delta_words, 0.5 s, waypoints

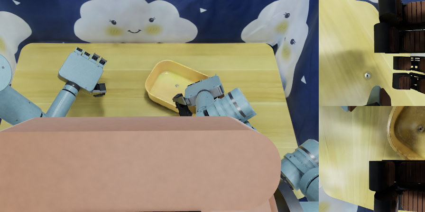R 150 780 357, 31 76 -57, -47 -40 -79, 145, tips -78 -43 124, -125 -204 92, -100 -217 86, -14 -81 61, 5 -92 53. L -212 768 487, -31 94 16, 2 -16 99, 20, tips -72 82 100, -70 109 105, -48 122 106, -12 82 61, 8 92 53. Camera 846, 1 90 44, 100 -1 0

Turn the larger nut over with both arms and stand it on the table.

R right 2 up 4 away 1 tipaway 0 open 1t500500500i499499499m500500500r500500500l500500500 L right 0 open 1t500500500i500500500m500500500r500500500l500500500
